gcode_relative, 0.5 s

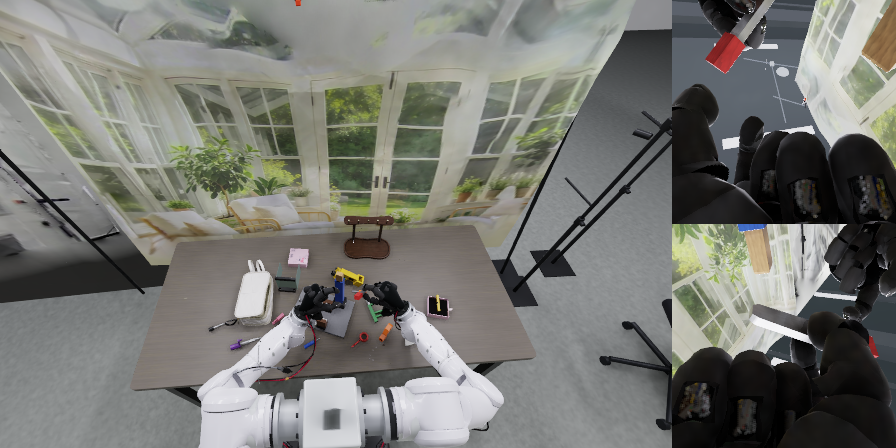R 404 -122 285, 2 100 0, -64 1 -77, 5, tips -8 -143 201, 0 -147 190, -10 -118 108, 4 -116 106, 15 -113 97. L 380 -31 303, -19 -97 15, 62 0 78, 30, tips -18 138 198, -5 164 187, -8 128 111, 4 125 96, 20 119 86. Camera -103 -8 1268, 65 -3 -76, -5 -100 -1

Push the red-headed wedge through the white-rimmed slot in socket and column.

T1 G91 G1 X-4.3 Y14.1 Z4.3 A0.7 B-2.8 C2.9 S0.0
T2 G91 G1 X-0.1 Y-0.4 Z-0.3 A-0.1 B0.0 C0.0 S30.5
